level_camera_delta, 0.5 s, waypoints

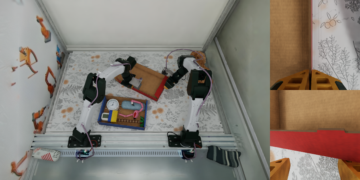R 230 891 553, -53 82 -20, 44 47 76, 60. L -23 908 553, 25 96 -8, -50 6 -87, 2. Camera 946, 0 87 50, 100 0 0

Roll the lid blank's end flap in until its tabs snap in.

R488498516493517503500 L511497488497504496498
